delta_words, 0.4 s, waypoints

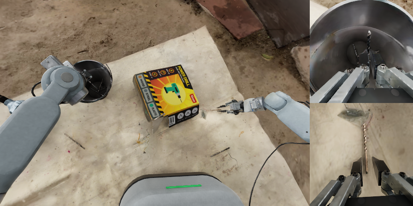R 523 828 119, -51 86 -2, -13 -6 99, 20. L -253 647 228, -17 91 38, 73 -14 67, 5. Camera 852, 12 98 18, 99 -12 0

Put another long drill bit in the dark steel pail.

R right 1 down 2 near 2 tipright 1 open 1 L left 2 down 49 near 2 tipnear 1 tipright 1 close 5
